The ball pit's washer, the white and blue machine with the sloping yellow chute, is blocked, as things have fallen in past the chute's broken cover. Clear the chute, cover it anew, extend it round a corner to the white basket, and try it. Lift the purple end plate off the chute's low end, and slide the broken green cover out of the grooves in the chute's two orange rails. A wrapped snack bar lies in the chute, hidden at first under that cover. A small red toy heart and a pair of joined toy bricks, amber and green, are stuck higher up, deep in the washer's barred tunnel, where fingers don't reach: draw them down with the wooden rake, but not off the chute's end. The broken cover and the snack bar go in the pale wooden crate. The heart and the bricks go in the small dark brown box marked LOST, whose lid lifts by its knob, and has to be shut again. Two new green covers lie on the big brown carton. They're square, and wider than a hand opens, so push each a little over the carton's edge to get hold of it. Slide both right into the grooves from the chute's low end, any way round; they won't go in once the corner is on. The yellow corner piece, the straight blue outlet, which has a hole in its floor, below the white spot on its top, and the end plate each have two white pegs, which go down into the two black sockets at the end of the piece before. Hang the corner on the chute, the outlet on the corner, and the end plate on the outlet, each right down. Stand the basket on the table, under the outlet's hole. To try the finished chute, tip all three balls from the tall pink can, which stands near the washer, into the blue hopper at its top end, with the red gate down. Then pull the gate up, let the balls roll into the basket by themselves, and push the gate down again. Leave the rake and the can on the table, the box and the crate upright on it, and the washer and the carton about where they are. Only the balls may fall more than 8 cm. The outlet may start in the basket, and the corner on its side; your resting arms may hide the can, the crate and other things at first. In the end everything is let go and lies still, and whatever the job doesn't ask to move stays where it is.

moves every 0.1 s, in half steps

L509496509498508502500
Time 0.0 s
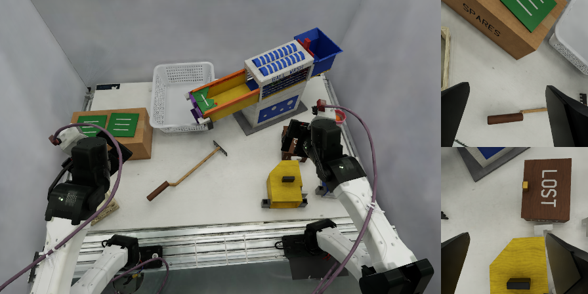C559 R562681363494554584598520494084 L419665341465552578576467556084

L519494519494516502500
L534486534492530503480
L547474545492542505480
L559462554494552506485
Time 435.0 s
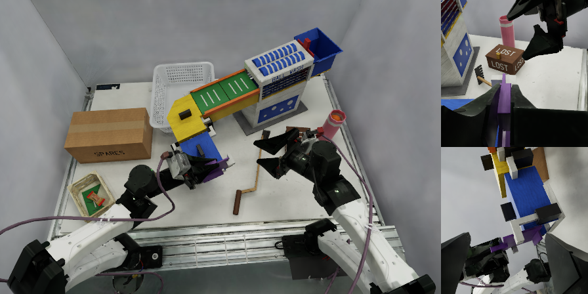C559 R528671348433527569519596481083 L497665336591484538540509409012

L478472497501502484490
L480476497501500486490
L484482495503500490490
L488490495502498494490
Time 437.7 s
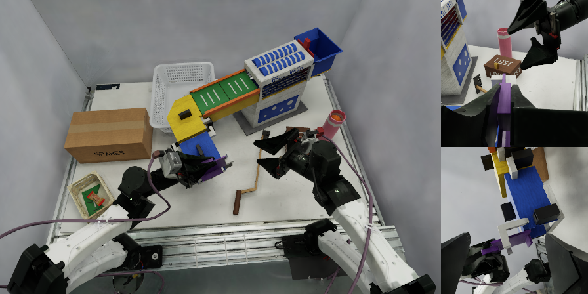C559 R528671348433527569519596481083 L495661335590477536538507408012

L498510506
L498512506
L498510506
L498510506
L498510506
L498510506
L498510506
L498510506
L498510506
L498510506
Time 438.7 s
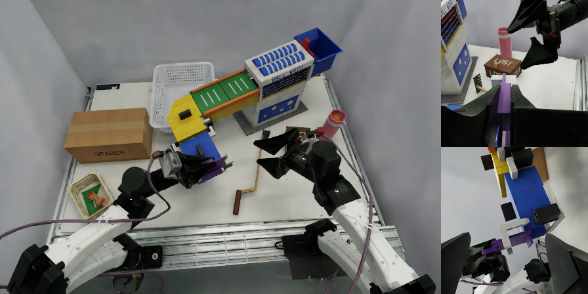C559 R528671348433527569519596481083 L495661335590477536539507408012

L498508506
L500506504
L500504504
L500506504
L500506504
L500506504
L500504504
L500506504
L500504504
L500504504
L500504504
L500506504
L500504504
L500504504
L500504504
L500504504
L500504504
L500504504
L500504504
L502508500500498502490
L504510498502498502490
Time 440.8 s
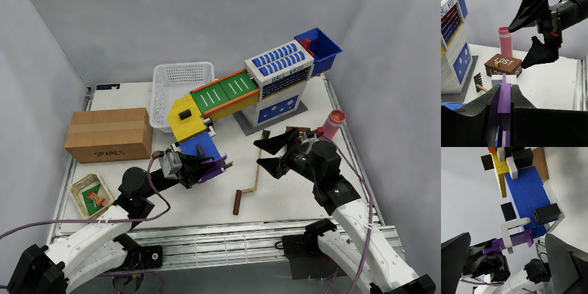C559 R528671348433527569519596481083 L495662335590477537539507408012

L504512498504496502490
L504514496506496502490
L506510494508498503490
L507504490508500503490
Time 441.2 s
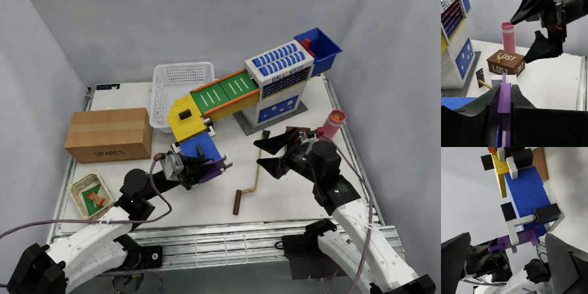C559 R528671348433527569519596481083 L495665335590479539541507409012

L507498490508500501490
L506496492506500500490
L504496492
L504494492
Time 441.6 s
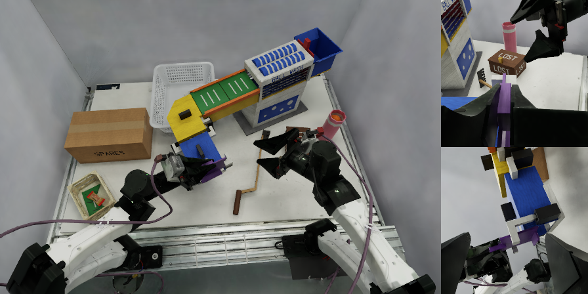C559 R528671348433527569519596481083 L495665335589479539542508410012

L504494492
L504496492
L504494492
L504494492
L504494492
L504496492
L504496492
L504494492
L504494494
L504494494
L504494494
L504494494
L504494494
L504494494
L504496494
L504496494
